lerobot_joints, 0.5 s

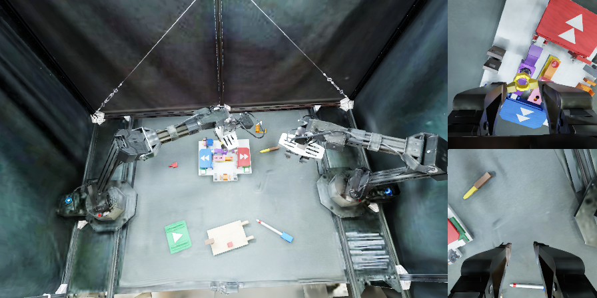R joints -28 -22 36 1 75 91, 96 -256 152, -1 0 -100, -48 -88 0, 28. L joints 25 38 -28 0 81 1, 212 2 82, 0 0 -100, -93 -37 0, 37. Camera -269 8 1036, 44 -1 -90, -5 -100 -2
{"right_j1.pos": -27.8, "right_j2.pos": -21.9, "right_j3.pos": 36.0, "right_j4.pos": 1.5, "right_j5.pos": 75.3, "right_j6.pos": 91.3, "right_grip.pos": 43, "left_j1.pos": 25.0, "left_j2.pos": 38.3, "left_j3.pos": -28.2, "left_j4.pos": 0.3, "left_j5.pos": 80.8, "left_j6.pos": 1.3, "left_grip.pos": 57}

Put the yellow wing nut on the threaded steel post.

{"right_j1.pos": -27.8, "right_j2.pos": -21.9, "right_j3.pos": 36.0, "right_j4.pos": 1.5, "right_j5.pos": 75.3, "right_j6.pos": 91.3, "right_grip.pos": 42, "left_j1.pos": 24.5, "left_j2.pos": 38.7, "left_j3.pos": -27.3, "left_j4.pos": 0.3, "left_j5.pos": 79.5, "left_j6.pos": 0.6, "left_grip.pos": 0}
